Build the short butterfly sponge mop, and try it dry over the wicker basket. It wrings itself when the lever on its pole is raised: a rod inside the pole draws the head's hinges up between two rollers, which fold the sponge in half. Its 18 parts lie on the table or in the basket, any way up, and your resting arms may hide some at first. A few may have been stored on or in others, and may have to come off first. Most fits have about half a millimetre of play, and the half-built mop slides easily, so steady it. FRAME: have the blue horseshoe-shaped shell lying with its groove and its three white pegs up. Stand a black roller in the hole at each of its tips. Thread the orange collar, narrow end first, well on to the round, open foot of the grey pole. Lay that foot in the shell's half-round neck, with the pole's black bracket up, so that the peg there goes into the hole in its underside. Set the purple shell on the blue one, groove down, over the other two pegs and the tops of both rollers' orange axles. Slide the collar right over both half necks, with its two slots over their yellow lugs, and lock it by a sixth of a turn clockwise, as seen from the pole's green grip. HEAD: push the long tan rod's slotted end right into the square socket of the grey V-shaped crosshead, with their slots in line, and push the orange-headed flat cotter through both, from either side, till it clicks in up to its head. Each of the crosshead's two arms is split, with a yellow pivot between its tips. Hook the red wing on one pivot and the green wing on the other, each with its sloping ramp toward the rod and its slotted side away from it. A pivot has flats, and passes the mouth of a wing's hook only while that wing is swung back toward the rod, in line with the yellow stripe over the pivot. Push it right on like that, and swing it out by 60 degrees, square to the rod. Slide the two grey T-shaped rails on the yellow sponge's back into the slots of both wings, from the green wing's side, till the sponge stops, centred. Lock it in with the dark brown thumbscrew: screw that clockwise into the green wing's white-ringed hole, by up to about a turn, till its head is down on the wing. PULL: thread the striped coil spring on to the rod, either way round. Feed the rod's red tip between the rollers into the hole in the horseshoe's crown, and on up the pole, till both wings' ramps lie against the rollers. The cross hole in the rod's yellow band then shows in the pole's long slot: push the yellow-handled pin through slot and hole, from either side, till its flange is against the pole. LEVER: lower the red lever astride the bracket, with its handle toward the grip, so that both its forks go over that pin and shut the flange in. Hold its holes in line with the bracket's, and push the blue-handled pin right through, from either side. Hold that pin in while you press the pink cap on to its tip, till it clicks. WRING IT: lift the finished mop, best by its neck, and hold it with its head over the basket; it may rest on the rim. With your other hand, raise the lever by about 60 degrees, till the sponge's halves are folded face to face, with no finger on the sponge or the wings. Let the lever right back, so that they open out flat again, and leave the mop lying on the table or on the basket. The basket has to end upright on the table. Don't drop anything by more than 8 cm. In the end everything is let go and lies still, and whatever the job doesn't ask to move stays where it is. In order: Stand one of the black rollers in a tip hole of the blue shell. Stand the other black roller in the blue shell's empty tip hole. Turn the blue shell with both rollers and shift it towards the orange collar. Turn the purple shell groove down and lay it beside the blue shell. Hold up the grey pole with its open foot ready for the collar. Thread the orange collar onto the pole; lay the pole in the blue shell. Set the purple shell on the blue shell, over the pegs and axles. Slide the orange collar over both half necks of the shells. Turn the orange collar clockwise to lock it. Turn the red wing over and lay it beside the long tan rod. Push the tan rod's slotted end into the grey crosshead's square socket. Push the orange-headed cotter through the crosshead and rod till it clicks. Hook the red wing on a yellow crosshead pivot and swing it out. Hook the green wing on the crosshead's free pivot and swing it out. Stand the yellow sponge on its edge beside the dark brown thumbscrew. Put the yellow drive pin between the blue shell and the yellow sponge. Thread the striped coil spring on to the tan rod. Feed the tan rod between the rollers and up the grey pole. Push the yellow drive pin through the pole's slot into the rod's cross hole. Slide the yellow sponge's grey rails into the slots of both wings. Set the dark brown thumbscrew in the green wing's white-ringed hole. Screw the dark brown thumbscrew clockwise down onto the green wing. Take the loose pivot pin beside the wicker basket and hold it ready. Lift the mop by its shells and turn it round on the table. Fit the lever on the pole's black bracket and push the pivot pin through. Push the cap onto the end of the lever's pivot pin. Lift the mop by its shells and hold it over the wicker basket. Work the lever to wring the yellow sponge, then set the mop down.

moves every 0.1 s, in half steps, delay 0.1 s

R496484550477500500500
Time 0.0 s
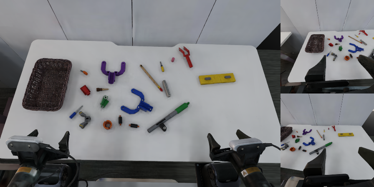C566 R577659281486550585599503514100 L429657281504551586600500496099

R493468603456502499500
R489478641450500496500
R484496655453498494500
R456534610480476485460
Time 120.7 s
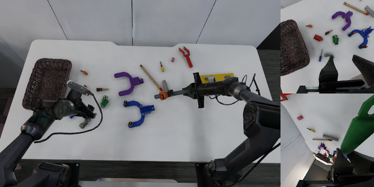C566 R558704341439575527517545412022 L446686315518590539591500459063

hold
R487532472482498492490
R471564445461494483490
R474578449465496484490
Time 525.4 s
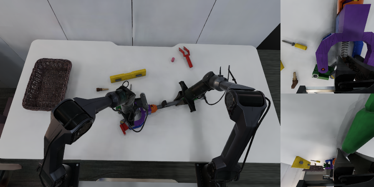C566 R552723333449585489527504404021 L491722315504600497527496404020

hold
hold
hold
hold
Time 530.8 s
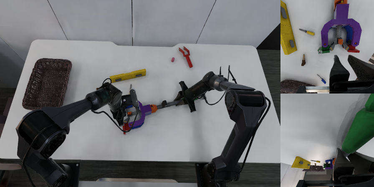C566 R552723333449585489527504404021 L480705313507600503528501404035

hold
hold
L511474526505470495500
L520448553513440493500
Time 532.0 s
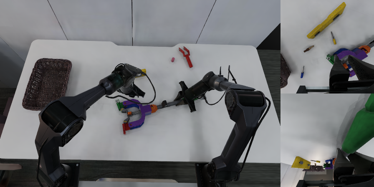C566 R552723333449585489527504404021 L491700339501598519595505469035

L509582537496452509500
L502544516498476509500
L497510505501492506500
L499496504
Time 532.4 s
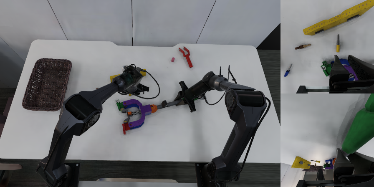C566 R552723333449585489527504404021 L493713345493598516600508494035

hold
hold
hold
hold
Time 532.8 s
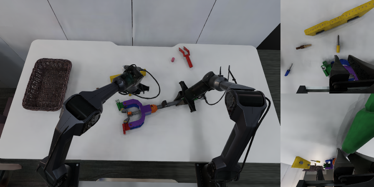C566 R552723333449585489527504404021 L493712346492598517599509495035

hold
hold
L499524502
L498542507
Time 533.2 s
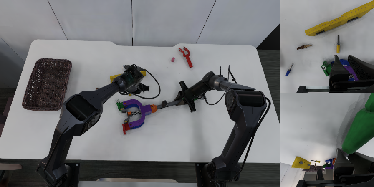C566 R552723333449585489527504404021 L493712346491598517599510495035

L498546507
L496544509
L494538508
L493534506498500500500
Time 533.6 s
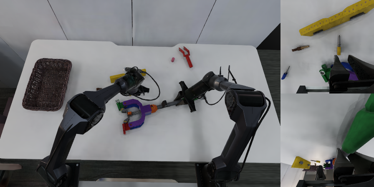C566 R552723333449585489527504404021 L493718346491598517599510494035

L493526504
L493522506
L496520507
L497518511
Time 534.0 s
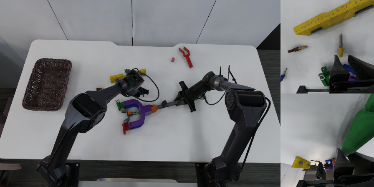C566 R552723333449585489527504404021 L492723346490598515599512494035

L497518511
L497518511
L498512509
L498508507
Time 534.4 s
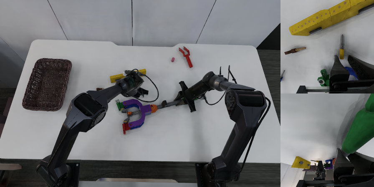C566 R552723333449585489527504404021 L492725347490598515599511494035

L498504507
L498502507
L498502507
L498502507
L497502505
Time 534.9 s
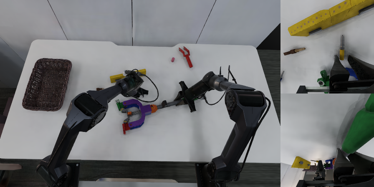C566 R552723333449585489527504404021 L492725347490598516599511494035

L499502502
hold
hold
hold
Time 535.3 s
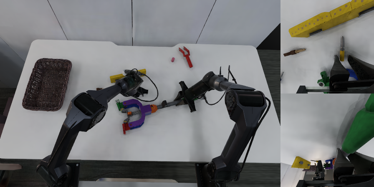C566 R552723333449585489527504404021 L492725348491598516599510495035

hold
L500502498500500500466
L500502498500500500465
L500502498500500500481
L500502498500500500490
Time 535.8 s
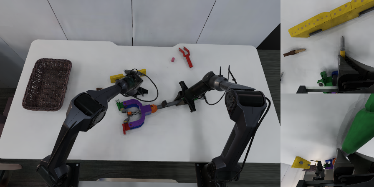C566 R552723333449585489527504404021 L492726348491598516599510494012

L500502498500500500490
L498502499500500500490
hold
hold
hold
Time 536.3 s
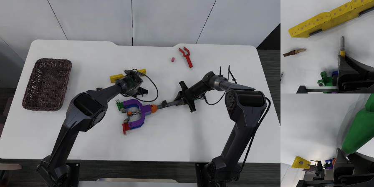C566 R552723333449585489527504404021 L492726348491598517599510494011

hold
L500476498
L500450498
L508418490500498500490
L519390485503494497490
L542406473508490492490
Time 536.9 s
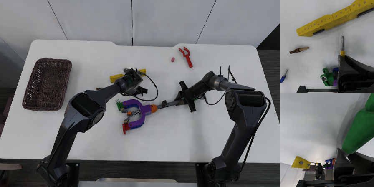C566 R552723333449585489527504404021 L491720347489598516599512494011

L566434458512488489490
L575460448512486489490
L576476443509484487490
L575480446511484487490
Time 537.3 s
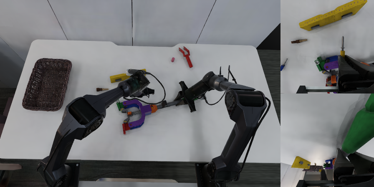C566 R552723333449585489527504404021 L500712340492598519600508501011

L574480450513484484490
L576478451514484482490
L576480451514484482490
L576480451512484481490
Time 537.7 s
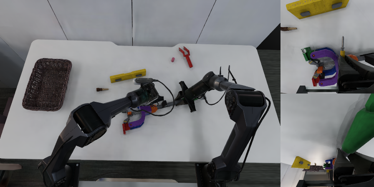C566 R552723333449585489527504404021 L512712330497597525599501510011

L576480450511484479490
L576480450509484479490
L575480448509484477490
L577482447508484475490
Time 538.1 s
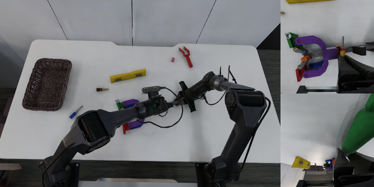C566 R552723333449585489527504404021 L523711321503596529598491518011

L580486449508484473490
L576488450506484476490
L551492466504490483490
L533512483503494489490
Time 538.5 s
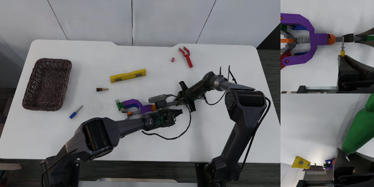C566 R552723333449585489527504404021 L534710312512594533594479526011

L524524496502496491490
L518534499503496495490
L513534495
L513526495
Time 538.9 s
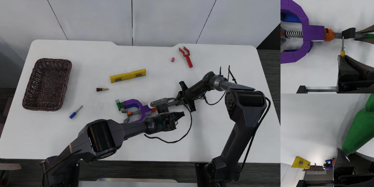C566 R552723333449585489527504404021 L536715312513593534593477527011

L512518497
L510512499
L508510500
L506510500
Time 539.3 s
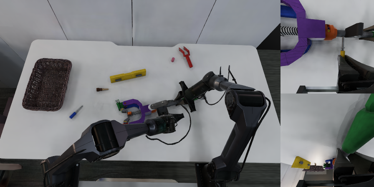C566 R552723333449585489527504404021 L537719312513593534593477527011

L507512502
L507510502
L505504503
L505498503
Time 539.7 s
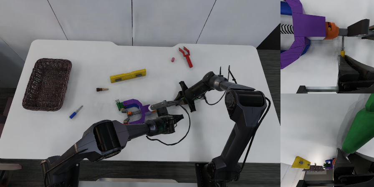C566 R552723333449585489527504404021 L537722312514593534593477527011

L505494503
L505494503
L505494503
L505494503
L504496501
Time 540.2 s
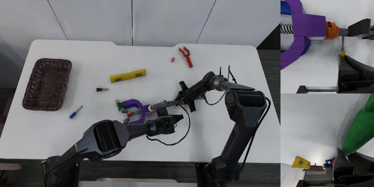C566 R552723333449585489527504404021 L537722312514593534593477527011

L504496501
L504496501
L504496501
L502498501
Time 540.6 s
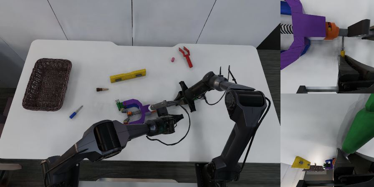C566 R552723333449585489527504404021 L537722312514593534593476527011

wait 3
L500498502498500499490
L499498502
L499498504
L500500506
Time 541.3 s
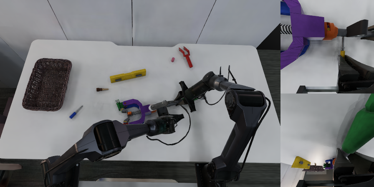C566 R552723333449585489527504404021 L537722312514593534593476527011

L498498507
L498500509
L498500509
L498500509
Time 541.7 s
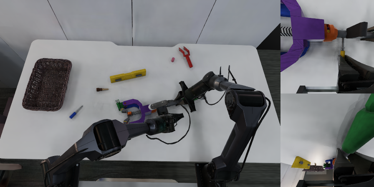C566 R552723333449585489527504404021 L537721313514593534593476527011

L498500509
L497500511
L498500509
L500500506
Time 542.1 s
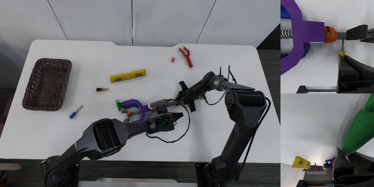C566 R552723333449585489527504404021 L537721314514593534593476527011

hold
hold
hold
hold
hold
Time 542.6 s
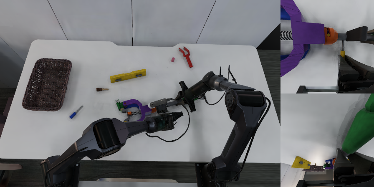C566 R552723333449585489527504404021 L537721315514593534593476527011

hold
hold
hold
hold
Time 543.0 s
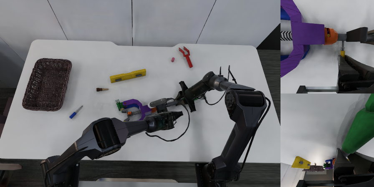C566 R552723333449585489527504404021 L536721315515593533593476527011

L499500504
L496500509
L495500514
L494500516
L496500517
L496500516
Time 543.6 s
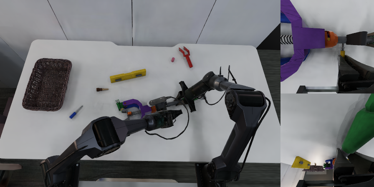C566 R552723333449585489527504404021 L536721317515593533593475527011

L496500516
L496500516
L497502511
L498502507
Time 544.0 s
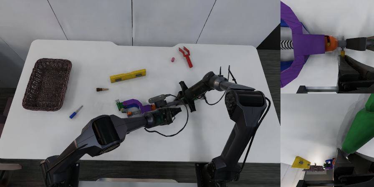C566 R552723333449585489527504404021 L535721320515593533593475527011

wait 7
L496500501
L494500500
L492502500
L489502499
L491502498
L491500498
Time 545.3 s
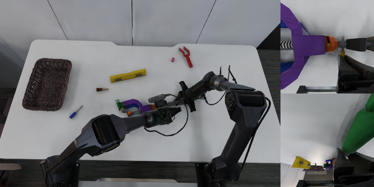C566 R552723333449585490526504404021 L535721320516593533593475527011

L491500498
L491500498
L491500498
L491500498
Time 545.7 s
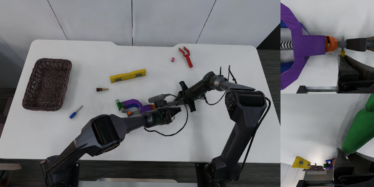C566 R552723333449585490526504404021 L535721320516593533593474527011

L492500500
L494502500
L494500500
L496500499
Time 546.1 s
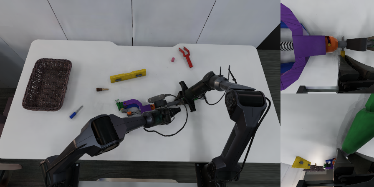C566 R552723333449585490526504404021 L535721320516593533593475526011

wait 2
L496500499
L493500498
L493500498
L494500500
L496500499
L496500499
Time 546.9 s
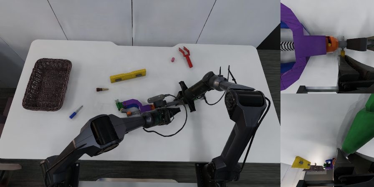C566 R551723333449585489526504404021 L534721320516593534593474526011

L496500499
L496500499
L496502499
hold
L498500500500500502517
L498500500500500502517
L498500500500500500511
L510496498
L512496497
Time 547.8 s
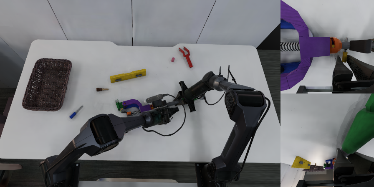C566 R551723333449585489526504404021 L532722320514593533593476528027

L510498498
L508498498
L508498500
L506498500
L504498501
L504498501
hold
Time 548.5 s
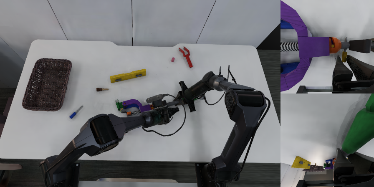C566 R551723333449585489526504404021 L533722320514593533593476528027

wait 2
L498476492
L494454483
L472434472499510504500
L451426461498518509500
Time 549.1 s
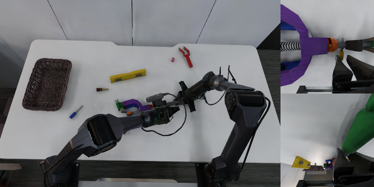C566 R551723333449585489526504404021 L533717320516592534593474526027

L422436452494532516500
L404446446491542521500
L389470444488550526500
L378488445487554528500
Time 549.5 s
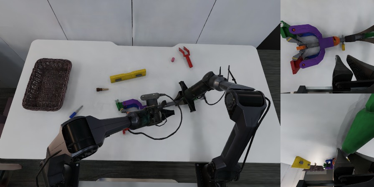C566 R551723333449585489526504404021 L521705312516594530598481508027

L375502441484554527500
L375508441483554523500
L379516440481552521474
L382522442478550520474
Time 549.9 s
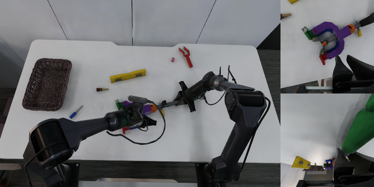C566 R551723333449585489526504404021 L500704303510598518598494479019

L388540442474546521489
L390556444469542523500
L428542461477528516500
L465522476486514508500
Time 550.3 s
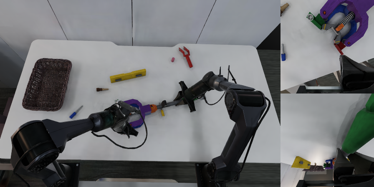C566 R551723333449585489526504404021 L482710295502600505589500455000

L490510486492504502500
L497506488
L497506488
L495506489495498503500
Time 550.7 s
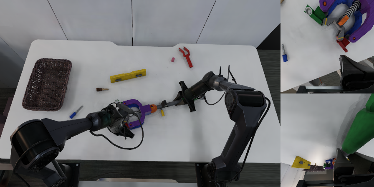C566 R551723333449585489526504404021 L480711294501600502587500451000

L496504491
L496504493
L497504497
L498504499
